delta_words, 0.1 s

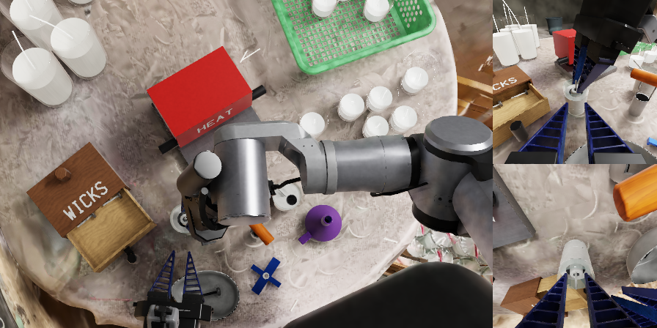R -99 976 106, -27 96 -7, 26 1 -97, 26. L -108 963 38, 7 19 98, 100 -1 -7, 24. Camera 1044, 0 98 20, 100 0 0

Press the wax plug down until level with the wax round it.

R left 2 up 6 tipaway 0 close 1 L right 0 tipaway 0 open 1
